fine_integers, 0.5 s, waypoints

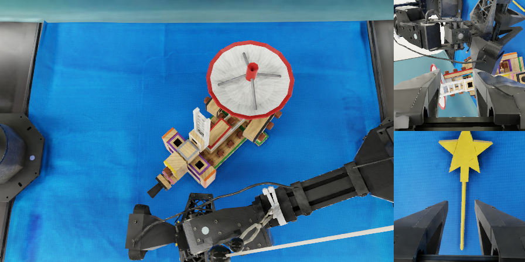R -167 7 62, 0 3 -100, 100 -5 0, 24. L -244 180 290, 16 -91 -39, -12 38 -92, 29. Camera -174 -5 791, 30 2 -95, 2 -100 -2
-16710,667,6210,-22642,-21454,-256,2385,-24383,17981,29048,-2901,25441,-16903,2868

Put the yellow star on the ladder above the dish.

-16470,279,2806,-22844,-21599,-89,2294,-24384,17981,29047,-2894,25441,-16901,2890
